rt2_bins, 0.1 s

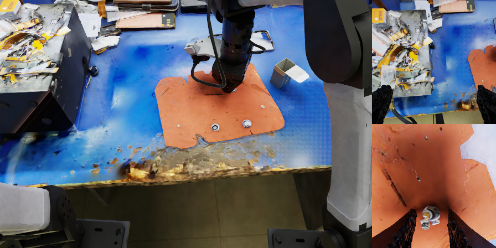R 367 -64 16, -1 0 -100, 95 -31 -1, 37. L 275 273 318, 49 -1 -87, 0 -100 1, 94. Camera -82 -3 545, 53 6 -85, 6 -100 -3

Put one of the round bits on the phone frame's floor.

0 128 128 129 127 128 128 167 128 128 128 128 128 128 0
